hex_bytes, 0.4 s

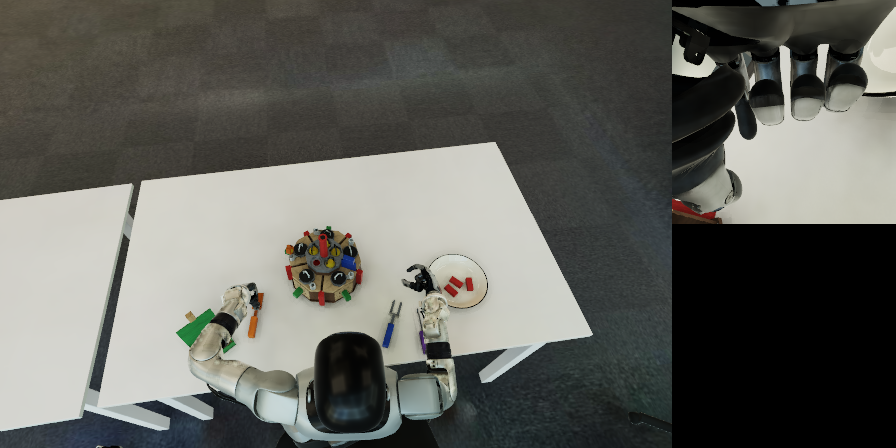R 187 1039 507, -75 53 40, -51 -9 -85, 32, tips -13 -75 136, -14 -119 135, 2 -82 86, 16 -84 82, 28 -86 76. L -257 1078 438, 45 86 -22, -28 37 88, 16, tips 17 82 133, 14 111 132, 17 82 84, 30 83 78, 44 87 71. Camera 1121, -2 83 56, 100 2 0

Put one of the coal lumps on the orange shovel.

80080080080080080090880080080080080080080080080080080080080080080081288C8188458458C3FFF800800800800800800800800800800800800800800800
